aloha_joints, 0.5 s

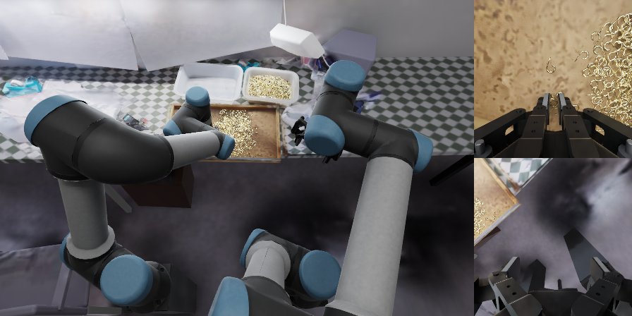R joints -205 -117 117 -88 -91 17, 321 -255 307, -3 1 -100, -66 -75 2, 85. L joints -212 -65 113 -138 -90 -50, 530 82 23, 0 0 -100, 32 -95 0, 10. Camera -89 -20 1018, 48 -2 -88, -3 -100 1
[-3.694, -1.132, 1.973, -2.407, -1.568, -0.877, 0.11, -3.579, -2.039, 2.038, -1.539, -1.581, 0.291, 1.00]

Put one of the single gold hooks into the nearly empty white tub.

[-3.694, -1.139, 1.977, -2.400, -1.568, -0.877, 0.00, -3.579, -2.039, 2.038, -1.539, -1.581, 0.291, 1.00]
